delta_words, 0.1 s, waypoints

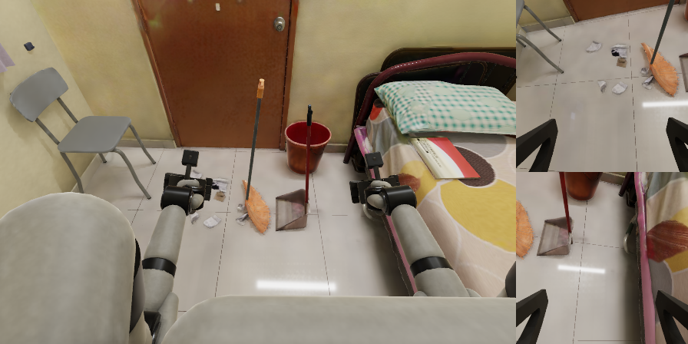R 352 622 522, 15 67 73, 98 -22 0, 89. L -216 615 531, -13 64 76, 98 20 0, 89. Base. Camera 1411, 0 73 69, 100 0 0

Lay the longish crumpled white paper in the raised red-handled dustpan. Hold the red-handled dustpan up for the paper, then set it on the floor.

B528510488
